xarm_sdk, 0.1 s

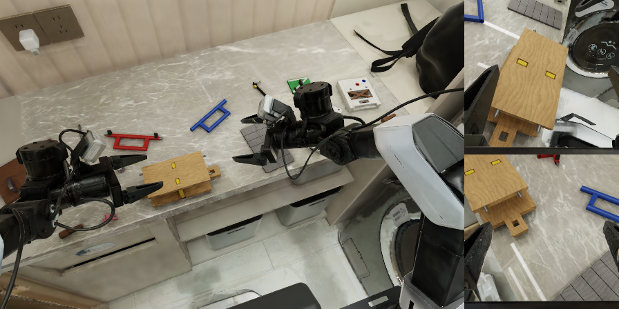R 436 -133 111, 45 79 -41, 87 -50 -1, 100. L 412 82 130, 15 -95 -28, -91 -24 34, 101. Camera 81 10 675, 49 -16 -85, -31 -95 0
right.set_servo_cartesian([435.9, -133.2, 111.3, -178.0, -65.9, 58.1])
right.set_gripper_position(843)
left.set_servo_cartesian([412.0, 82.0, 130.0, 129.5, -63.8, -27.5])
left.set_gripper_position(847)

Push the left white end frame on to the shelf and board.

right.set_servo_cartesian([439.7, -172.1, 108.1, -177.6, -65.2, 52.1])
right.set_gripper_position(850)
left.set_servo_cartesian([416.1, 76.2, 131.6, 124.4, -58.2, -20.6])
left.set_gripper_position(850)
